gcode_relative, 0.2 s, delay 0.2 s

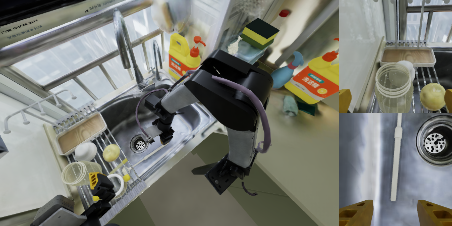R 279 -156 -63, -12 39 -91, 99 7 -11, 43. L 236 119 162, 96 9 -25, 9 -100 -1, 94. Camera 122 -97 533, 36 -27 -90, -60 -80 0

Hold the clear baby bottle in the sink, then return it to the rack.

M2
